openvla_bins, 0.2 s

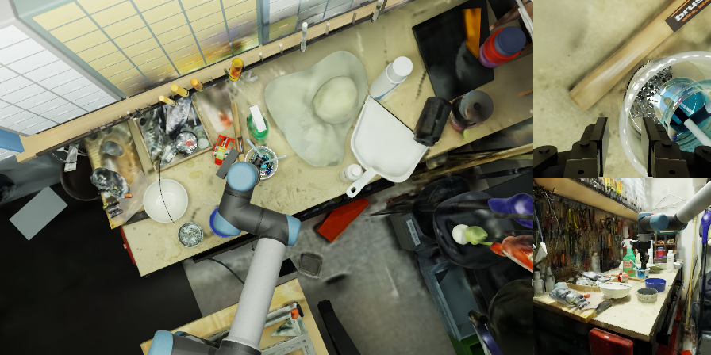R -48 -7 1462, 6 -1 100, 53 -85 -4, 23. Camera 1550, 0 -7 -100

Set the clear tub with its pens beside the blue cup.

128 128 133 128 128 128 70
